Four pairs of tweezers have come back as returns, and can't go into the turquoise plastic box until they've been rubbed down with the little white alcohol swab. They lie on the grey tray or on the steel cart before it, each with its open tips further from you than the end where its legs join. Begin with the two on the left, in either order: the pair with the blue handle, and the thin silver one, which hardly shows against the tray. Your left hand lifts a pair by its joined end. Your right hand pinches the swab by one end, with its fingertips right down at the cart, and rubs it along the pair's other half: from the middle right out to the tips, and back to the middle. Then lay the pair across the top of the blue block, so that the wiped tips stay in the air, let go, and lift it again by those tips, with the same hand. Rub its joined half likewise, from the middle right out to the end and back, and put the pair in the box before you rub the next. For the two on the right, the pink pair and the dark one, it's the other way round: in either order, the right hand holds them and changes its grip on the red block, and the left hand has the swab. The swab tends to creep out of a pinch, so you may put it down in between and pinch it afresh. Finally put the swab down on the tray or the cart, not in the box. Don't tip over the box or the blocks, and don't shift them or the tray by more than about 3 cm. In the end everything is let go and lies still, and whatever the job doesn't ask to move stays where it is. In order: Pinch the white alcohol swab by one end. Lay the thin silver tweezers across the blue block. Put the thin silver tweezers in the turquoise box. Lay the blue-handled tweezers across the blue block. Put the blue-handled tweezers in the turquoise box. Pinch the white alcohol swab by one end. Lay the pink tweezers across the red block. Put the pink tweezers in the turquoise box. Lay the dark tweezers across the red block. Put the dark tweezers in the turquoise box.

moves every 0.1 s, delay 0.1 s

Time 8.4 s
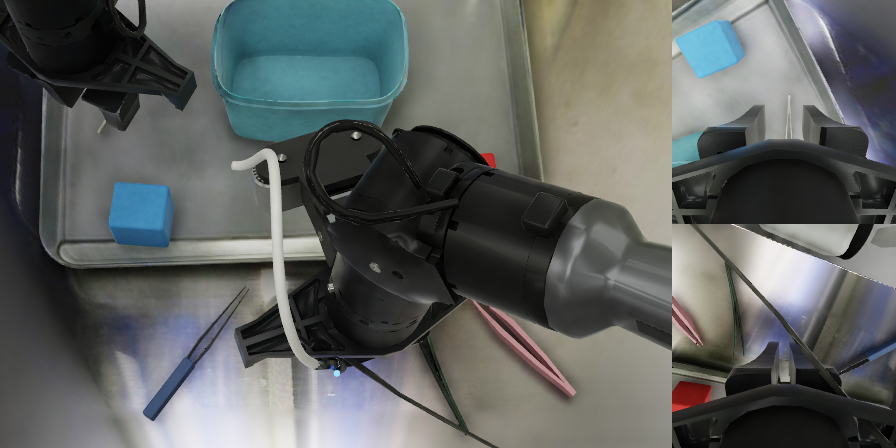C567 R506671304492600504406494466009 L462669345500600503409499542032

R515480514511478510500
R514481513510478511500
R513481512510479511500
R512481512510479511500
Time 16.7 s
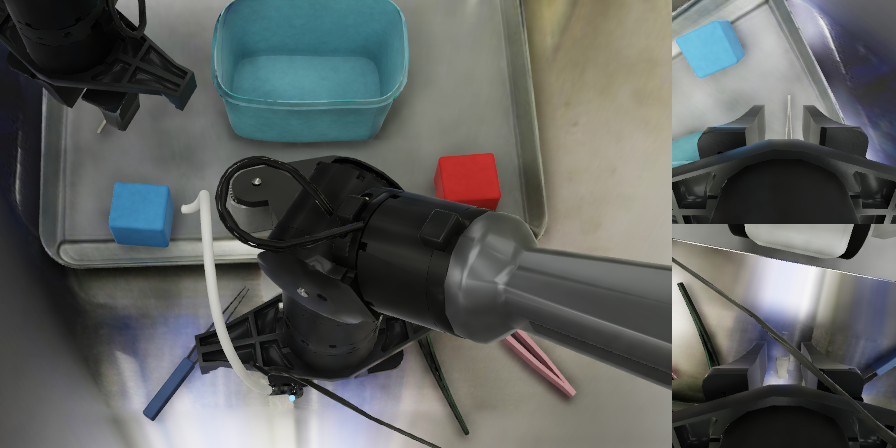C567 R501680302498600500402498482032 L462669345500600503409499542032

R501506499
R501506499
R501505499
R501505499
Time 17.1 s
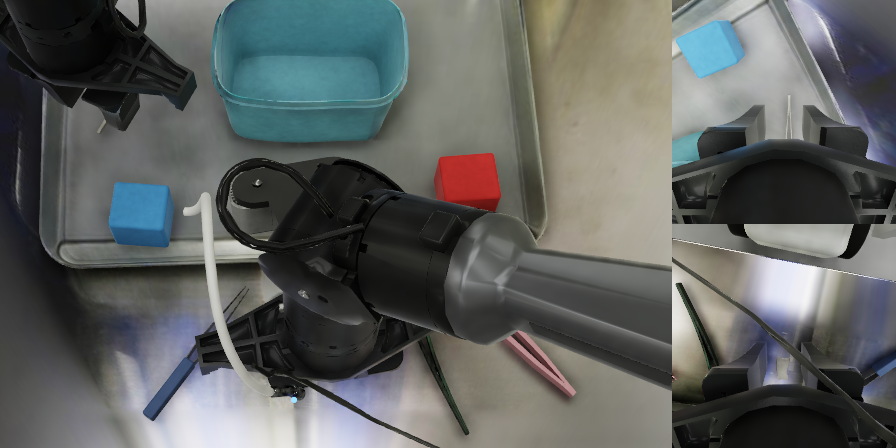C567 R501681302498600500402498482032 L462669345500600503409499542032

R501505499
R500504500
R500503500
R500503500
R500502500
R500502500
R500500500
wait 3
R500501501
R500501502
R500501501500501500494
R500501501500501500494
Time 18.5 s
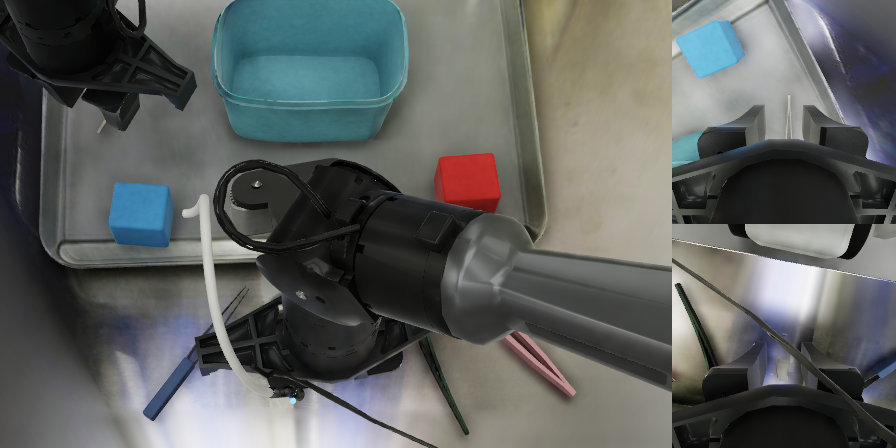C567 R501681302498600500402498482032 L462669345500600503409499542032

R500501501500500500488
R500501500499500500488
R499501500499500500488
R499501500499500500490
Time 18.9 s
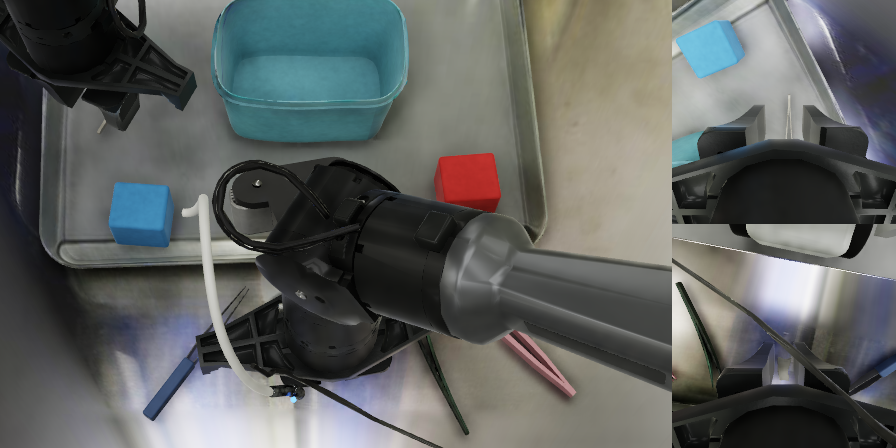C567 R501681302499600500402499482018 L462669345500600503409499542032

R499501499499500500492
R500501499499500500493
R500501499499500500494
R500501499499500500495
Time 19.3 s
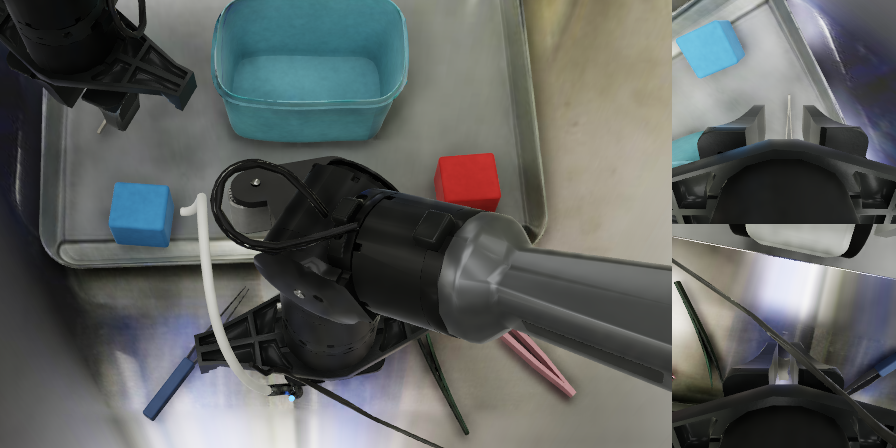C567 R501681302499600500402499482011 L462669345500600503409499542032

R500501499499500500504
R502489500501498501500
R504478501502495502500
R510470504504488505500
R515463508507483508500
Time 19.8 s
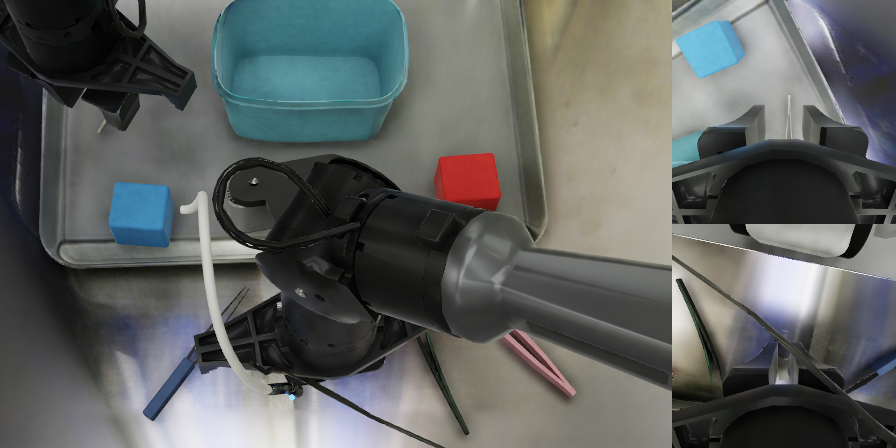C567 R501680302497600501402498479011 L462669345500600503409499542032

R520466510509480509500
R520471511510479509500
R518475512511479510500
R516476513511479511500
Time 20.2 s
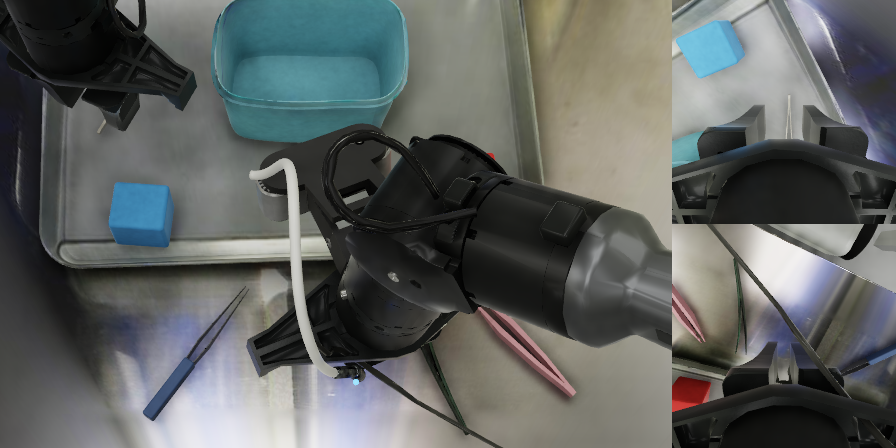C567 R508671305489599507410493458011 L462669345500600503409499542032

R515476513511479512500
R514476513511479512500
R513477513511479512500
R512477513511479512500
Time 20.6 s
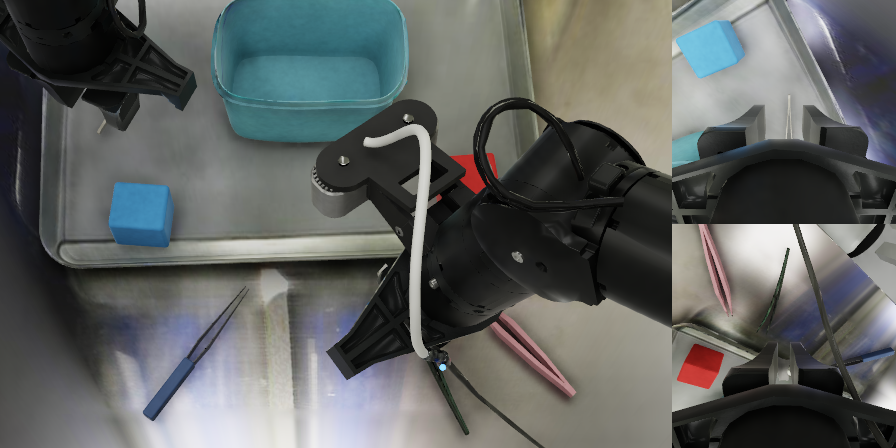C567 R514665308477597512424489436011 L462669345500600503409499542032

R512477513511479512500
R512476513511479512500
R512476513511479513500
R512477513511480513500
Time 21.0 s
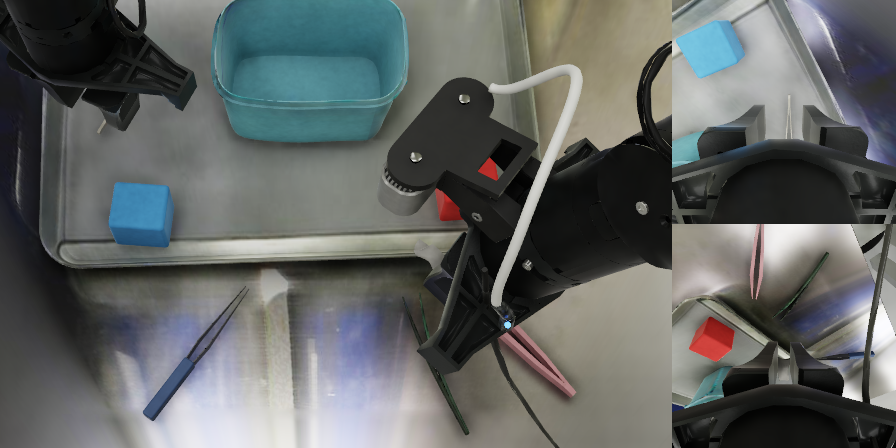C567 R520659311464592513443489419011 L462669345500600503409499542032

R512477511511480512500
R512478509510479512500
R511478508509479512500
R510478507508480512500
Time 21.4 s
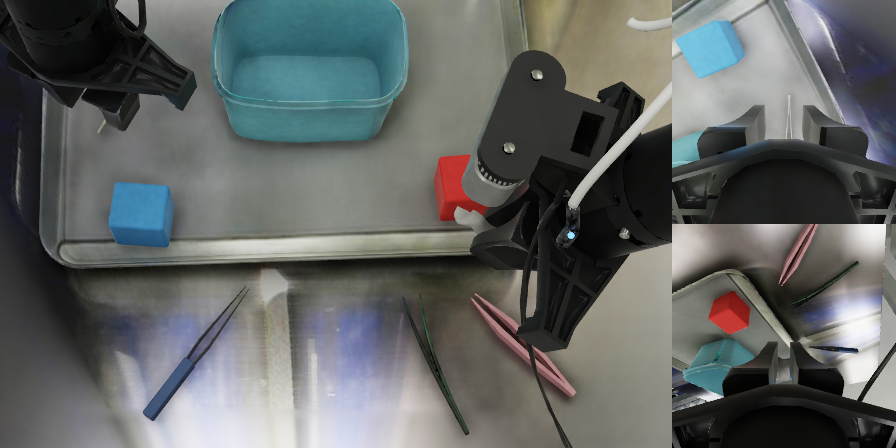C567 R526654315451587512465494406011 L462669345500600503409499542032

R506480505506485511500
R501481504504489510500
R496485502502494508500
R493487501500497507500
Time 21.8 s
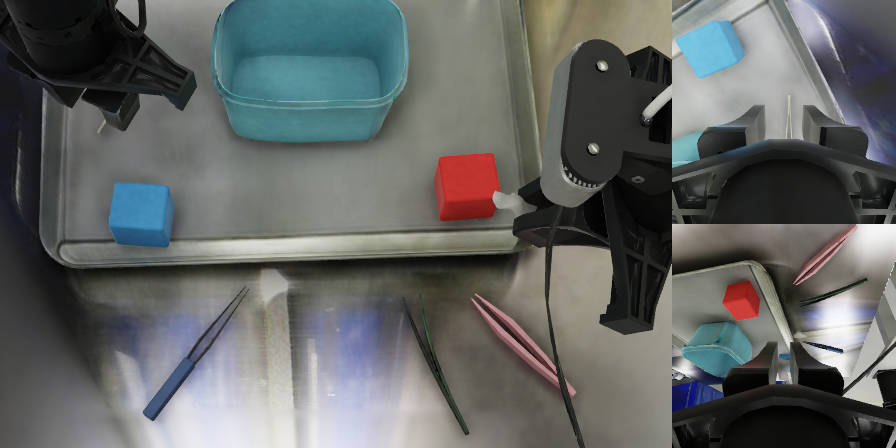C567 R530651317444583510482500402011 L462669345500600503409499542032

R492490501499500506500
R492490501498501506500
R491491501498501506500
R491491501498501506500
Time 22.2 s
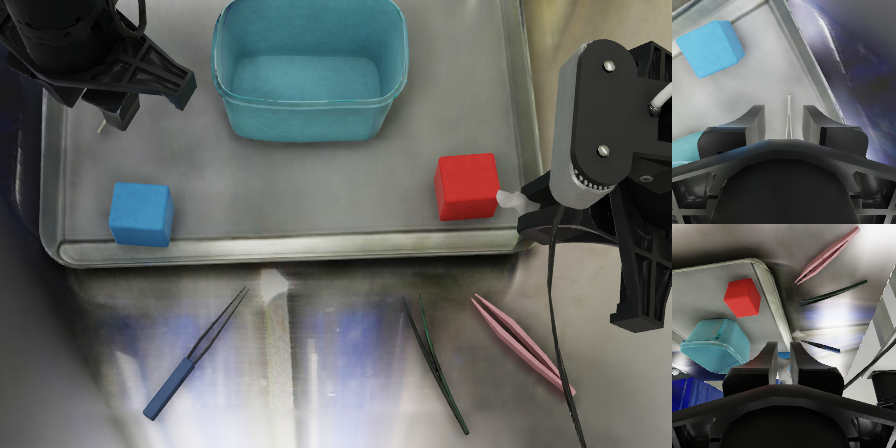C567 R530650317444582510485501401011 L462669345500600503409499542032

R493493500498501505500
R496495500499500504500
R498497500
hold
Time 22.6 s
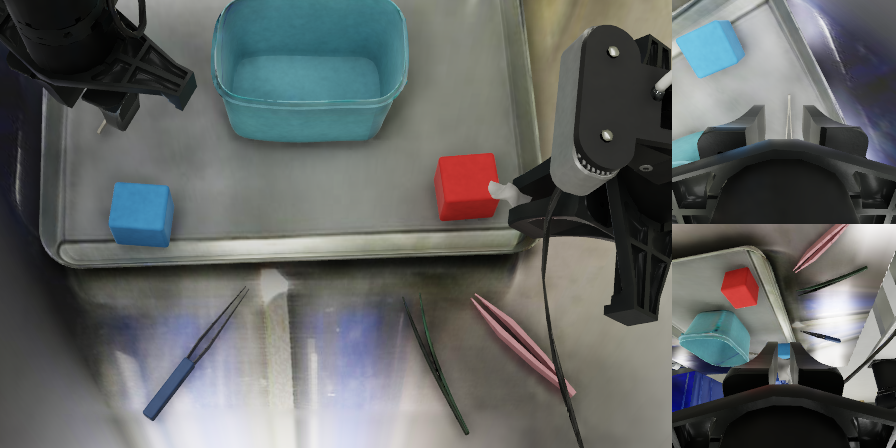C567 R528648317440579509484499401011 L462669345500600503409499542032

hold
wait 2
L499510502499501501500
L498519504498502502500
L498524505
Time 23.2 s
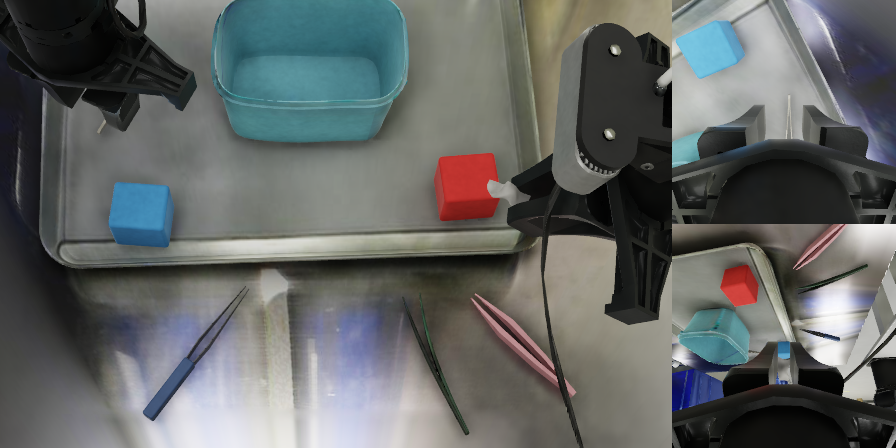C567 R528648317439579509484499401011 L462670345500600502409499542032

L497526504
L498522505
L497520503
L496516501
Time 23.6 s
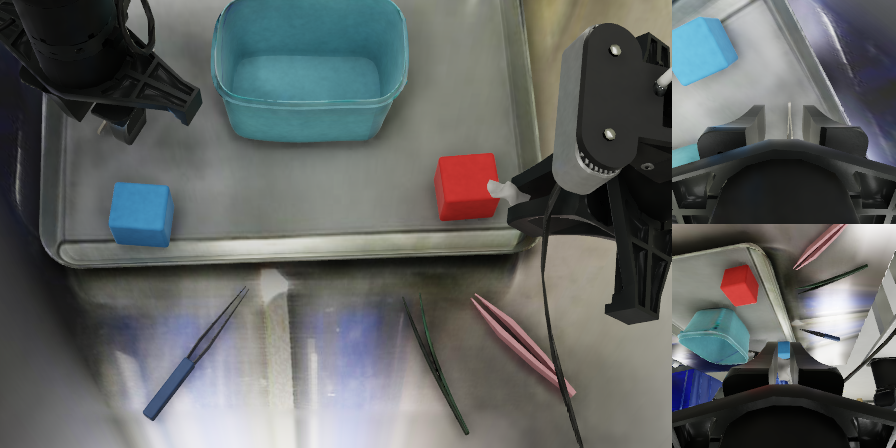C567 R528648317439579509484499401011 L462676346499600501410499544032

L496511500
L496507500
L496506501
L496506500499500501468
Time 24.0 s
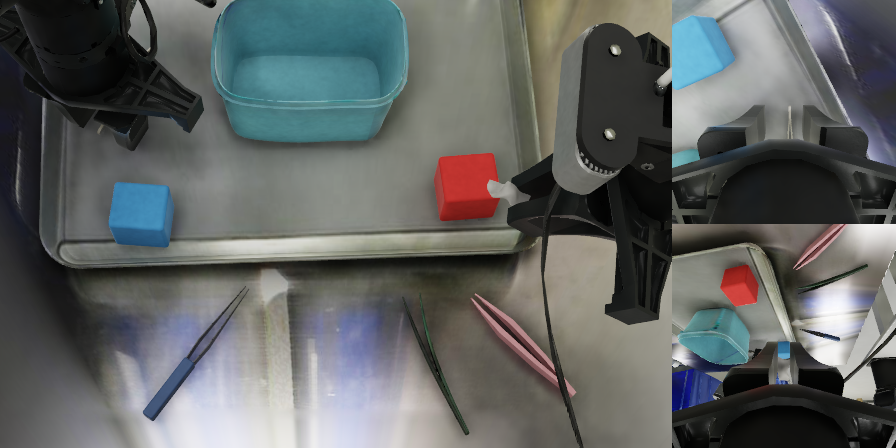C567 R528648317439579509484499401011 L462678346499600501410499544032

L497505500499500501468
L498503500500500501483
L498501500
hold
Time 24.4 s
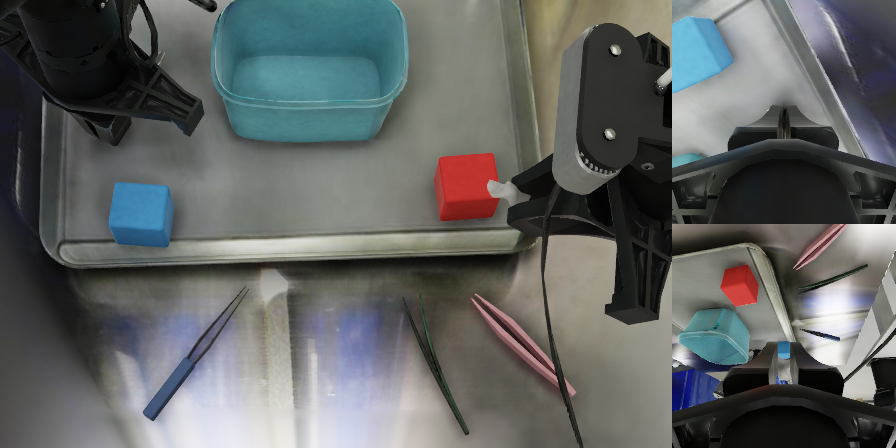C567 R528648317439579509484499401011 L462679346499600500410499544003

hold
L499489499501500499498
L499477499
L504466493501499495498
